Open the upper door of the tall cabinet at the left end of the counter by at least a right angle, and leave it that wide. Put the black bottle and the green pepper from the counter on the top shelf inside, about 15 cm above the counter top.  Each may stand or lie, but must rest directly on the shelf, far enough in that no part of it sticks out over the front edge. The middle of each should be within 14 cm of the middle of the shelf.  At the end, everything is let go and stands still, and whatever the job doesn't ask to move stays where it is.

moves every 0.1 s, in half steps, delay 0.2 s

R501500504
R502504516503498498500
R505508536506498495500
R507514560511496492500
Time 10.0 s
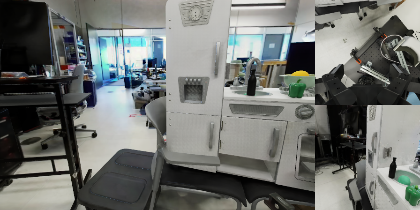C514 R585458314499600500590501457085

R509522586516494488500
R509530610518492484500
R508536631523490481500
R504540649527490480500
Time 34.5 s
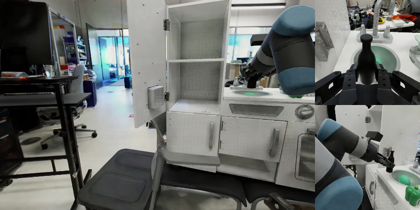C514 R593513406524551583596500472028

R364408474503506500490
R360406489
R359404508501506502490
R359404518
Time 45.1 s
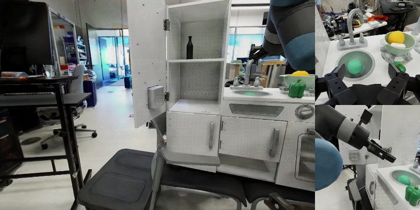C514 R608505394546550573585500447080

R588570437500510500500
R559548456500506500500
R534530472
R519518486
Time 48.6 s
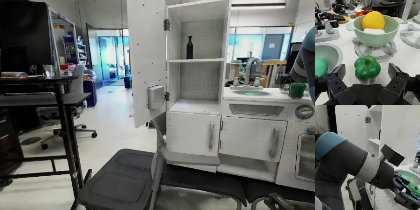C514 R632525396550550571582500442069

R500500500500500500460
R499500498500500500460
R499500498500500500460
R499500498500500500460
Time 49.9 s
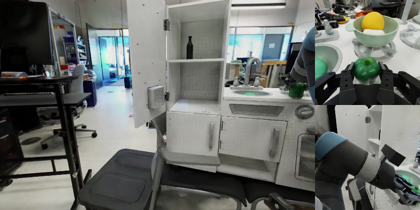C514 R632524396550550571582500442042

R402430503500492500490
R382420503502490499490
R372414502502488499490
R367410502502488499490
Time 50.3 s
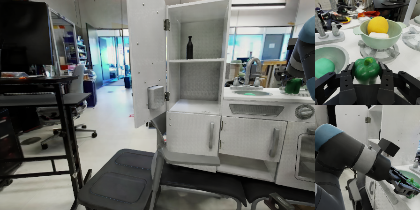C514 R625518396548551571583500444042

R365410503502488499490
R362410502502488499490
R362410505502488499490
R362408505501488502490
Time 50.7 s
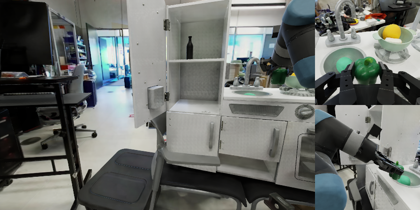C514 R609509396545551574586499448042

R362408508501488502490
R362408508501488502490
R362408512503488500490
R364408514502488499490
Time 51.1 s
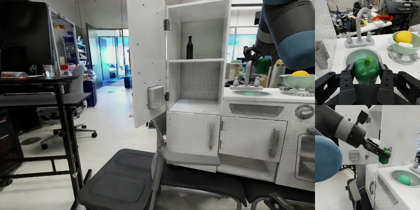C514 R593499397541551576588500453042

R364408518502488499490
R364408521502488499490
R364408528503488500490
R365408533501486502490
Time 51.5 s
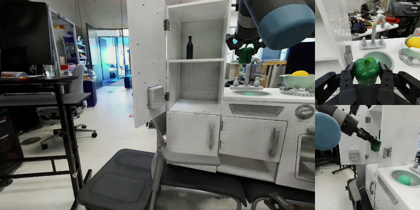C514 R576489399537551578590499457042

R368406540501486502490
R370410546501486502490
R401432538500490500490
R433452527500494500490
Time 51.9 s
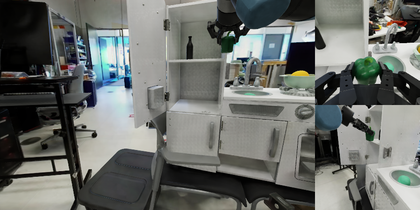C514 R561479403533550580593500462042

R460472517
R479484508
R488492504
R494496502
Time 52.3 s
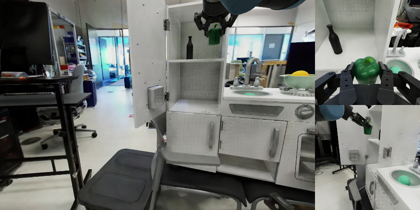C514 R553473406530551581594500465042

R496498501
hold
hold
hold
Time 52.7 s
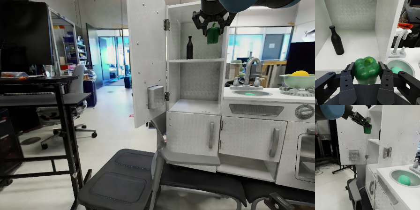C514 R552473406530550581594500465042

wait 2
R500506510
R495512521
R493518530
R490520537
R492518533
R495518536
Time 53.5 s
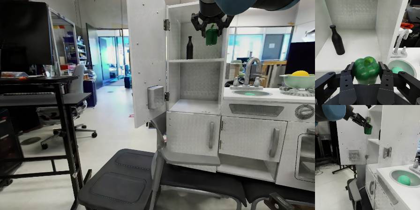C514 R551474409530551581594500465042

R497516537
R501518542
R501518544
R503516538
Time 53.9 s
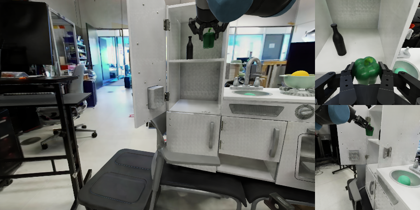C514 R550477413530551581594500465042

R504514539
R507514540
R508514544
R510514547
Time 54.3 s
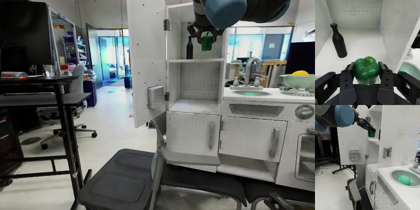C514 R550479417530550581594500465042

R510512540
R511512542
R513510540
R513510545
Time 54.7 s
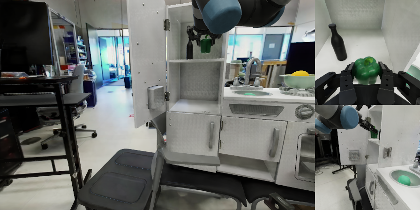C514 R551480422530550581594500465042

R515510546
R513510540
R515508541
R515508541
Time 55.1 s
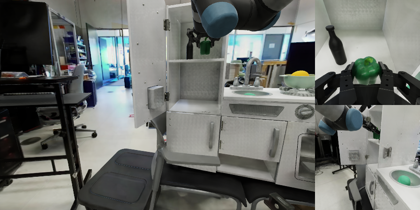C514 R552481426530550581594500465042

R518508544
R519508546
R517506540
R515508534
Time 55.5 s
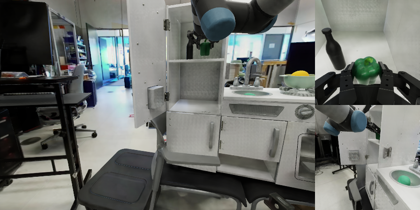C514 R553482432530550581594500465042

R514510529
R512514523
R510514520
R508514514
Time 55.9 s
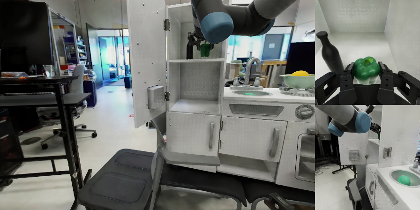C514 R555483436530550581594500465042

R507512510
R505508506
R505506504
R504504502500500500522
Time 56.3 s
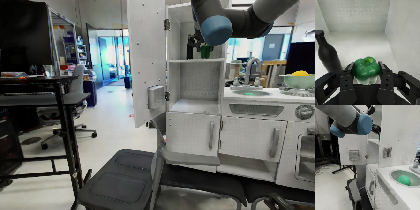C514 R555485437530550581594500465042

R504502502500500500522
R504502502500500500522
R504502502500500500522
R504502502500500500521
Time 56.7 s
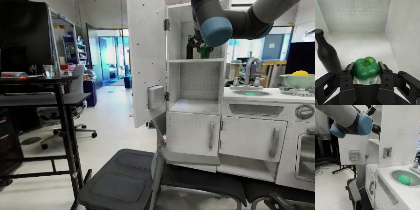C514 R555485437530550581594500465043

R503500500500500500506
R496492488
R490484473
R477462442
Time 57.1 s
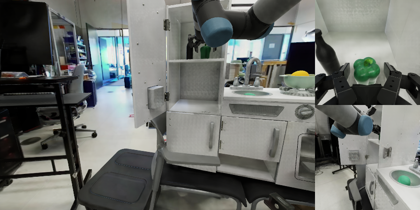C514 R556486437530550581594500465064

R466442413
R455424392
R448414379
R443410373
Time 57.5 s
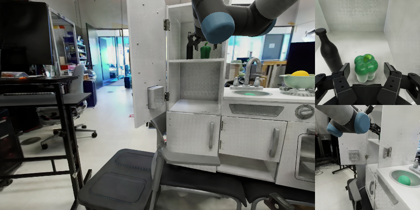C514 R554482431530551581594500465064

R439408371
R451428400
R465448429
R478466457
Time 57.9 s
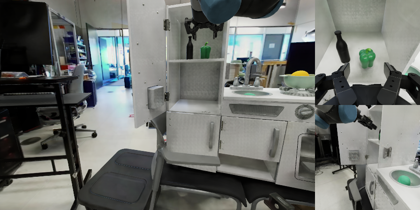C514 R547472417530551581594500465064

R488480477
R493488488
R498494497
hold
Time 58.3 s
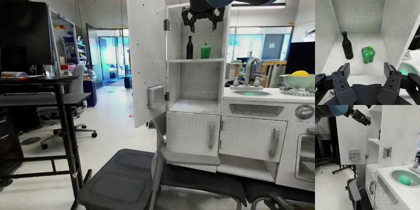C514 R544468411530550581594500465064

R502504506
R503504508
R503504508
R503504508
R502504506
R502504503
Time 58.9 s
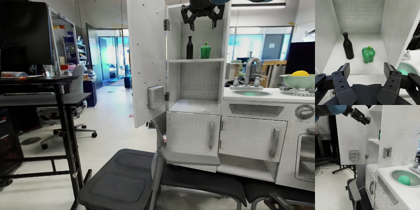C514 R544468411530550581594500465064

R501504502
hold
hold
hold
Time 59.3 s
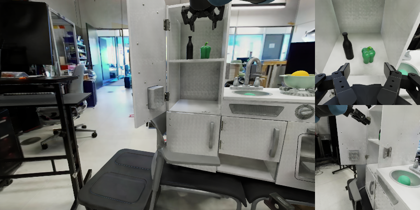C514 R544468411530550581594500465064

hold
hold
hold
hold
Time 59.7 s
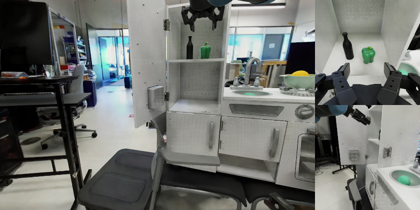C514 R544468411530550581594500465064

hold
hold
hold
hold
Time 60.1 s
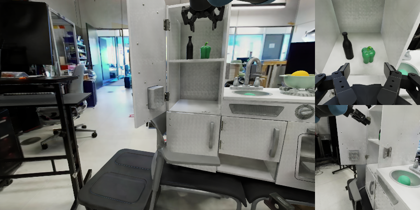C514 R544468411530550581594500465064

hold
hold
hold
hold
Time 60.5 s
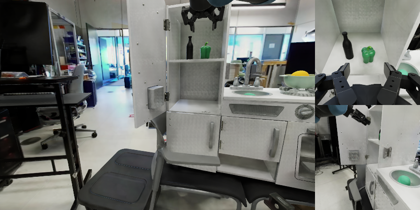C514 R544468411530550581594500465064

done
